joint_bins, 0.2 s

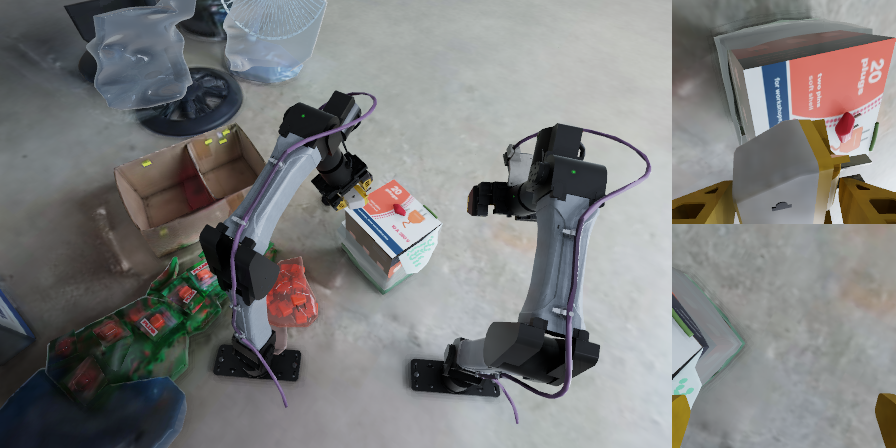R joints -13 78 97 -82 -6 -10, 280 -277 305, 47 0 -88, -2 -100 -1, 93. L joints -26 102 120 -90 14 -66, 304 32 290, 16 -36 -92, 58 -72 38, 48. Camera -180 36 894, 56 4 -83, 7 -100 0

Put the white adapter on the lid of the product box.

128 128 128 128 128 128 255 102 150 149 125 129 130 117
